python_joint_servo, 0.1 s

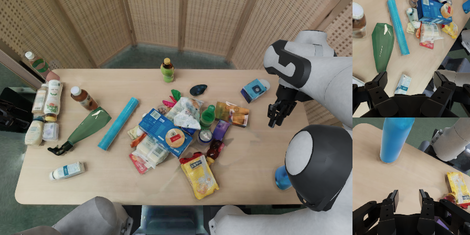R joints -13 14 -5 -116 -6 91 92, 386 -406 195, -63 7 -78, -33 88 35, 36. L joints 40 -2 7 -119 -18 86 46, 334 490 311, -10 -57 -81, -62 -60 50, 79. Camera 125 -17 907, 36 1 -93, 2 -100 0
right.servo_j([-0.230, 0.244, -0.089, -2.026, -0.105, 1.593, 1.603])
right.gripper.move(0.036)
left.servo_j([0.696, -0.031, 0.123, -2.071, -0.322, 1.501, 0.808])
left.gripper.move(0.079)

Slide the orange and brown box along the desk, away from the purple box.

right.servo_j([-0.183, 0.255, -0.042, -2.082, 0.037, 1.808, 1.389])
